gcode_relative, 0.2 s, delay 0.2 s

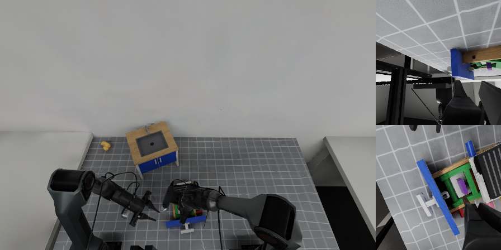R 171 -15 124, 12 10 -99, 96 -28 9, 11. L 147 112 81, -26 -79 -55, 93 -36 9, 26. Camera -78 -27 965, 63 1 -78, 1 -100 0

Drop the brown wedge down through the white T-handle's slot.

T1 G91 G1 X0.2 Y0.4 Z-1.7 A-0.8 B2.2 C-7.4 S0.0
